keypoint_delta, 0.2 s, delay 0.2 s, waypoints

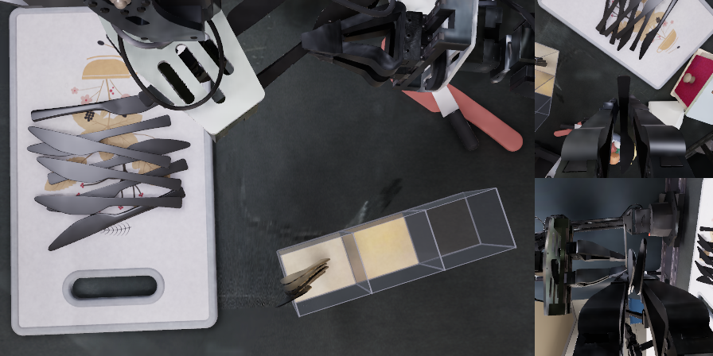R 48 487 146, -99 0 13, 0 100 -1, 6. L -64 475 115, 0 100 1, -62 0 78, 10. Camera 709, 2 100 7, 100 -2 0

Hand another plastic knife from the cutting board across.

R500500499500473500501528501 L507499500505501495496500506
